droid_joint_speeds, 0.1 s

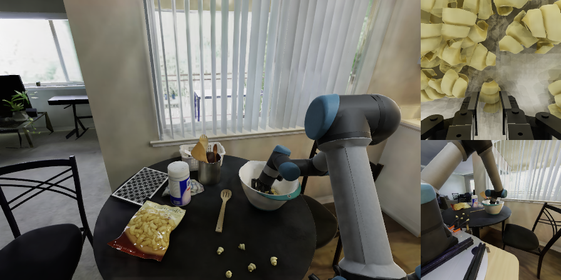R joints -194 -49 101 -139 -68 50, 642 71 33, 4 37 -93, -90 -39 -19, 18. Camera -97 527 744, 88 -25 -41, -27 -96 0

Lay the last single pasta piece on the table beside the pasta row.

[0.00, 0.00, -0.01, 0.01, -0.01, 0.02, 0.79]
